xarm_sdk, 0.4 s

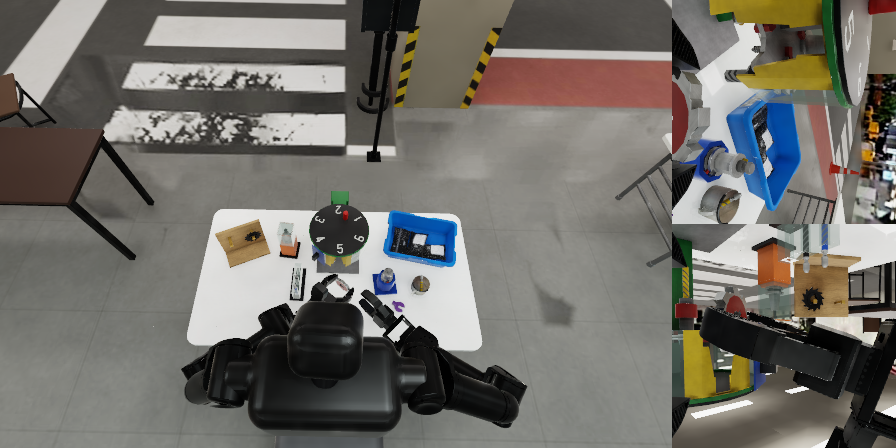R 333 -107 223, 71 71 0, 0 -1 100, 92. L 378 -54 209, 71 -63 -33, -65 -76 5, 72. Camera -106 -16 1473, 51 0 -86, 2 -100 1
right.set_servo_cartesian([332.6, -107.4, 222.6, 89.7, -0.3, 135.0])
right.set_gripper_position(829)
left.set_servo_cartesian([378.4, -54.3, 208.7, 170.9, -70.6, -31.8])
left.set_gripper_position(648)

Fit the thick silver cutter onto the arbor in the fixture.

right.set_servo_cartesian([332.6, -107.4, 222.6, 89.6, -0.3, 134.9])
right.set_gripper_position(825)
left.set_servo_cartesian([374.4, -71.6, 215.5, 175.1, -70.5, -37.9])
left.set_gripper_position(524)
